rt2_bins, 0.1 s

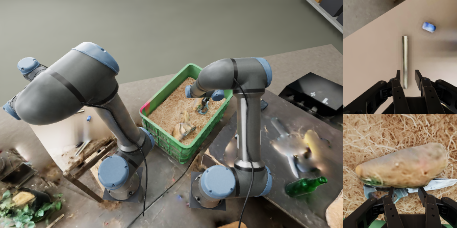R 641 -235 -189, 0 0 -100, 86 -51 0, 50. L 350 585 84, 0 0 -100, -93 -37 0, 32. Camera -164 -17 973, 51 2 -86, 8 -100 2

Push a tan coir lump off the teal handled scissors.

0 133 138 128 128 128 128 110 128 128 127 128 128 128 163
